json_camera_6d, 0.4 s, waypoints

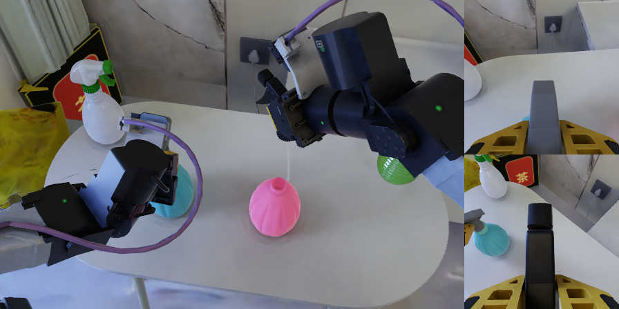R 74 -67 630, -42 -15 89, 82 -49 30, 16. L -117 1 750, 20 -44 88, 97 19 -12, 16. Camera 819, 0 -53 -85
{"right": {"position": [0.074, -0.067, 0.630], "rotation": [-0.393, -0.860, -0.327, 0.818, -0.489, 0.304], "gripper": 0.016}, "left": {"position": [-0.117, 0.001, 0.750], "rotation": [0.115, -0.879, -0.462, 0.974, 0.192, -0.123], "gripper": 0.016}}

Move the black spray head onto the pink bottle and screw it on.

{"right": {"position": [0.074, -0.067, 0.630], "rotation": [-0.386, -0.861, -0.332, 0.818, -0.486, 0.307], "gripper": 0.000}, "left": {"position": [-0.126, 0.019, 0.757], "rotation": [0.171, -0.895, -0.411, 0.970, 0.227, -0.091], "gripper": 0.000}}
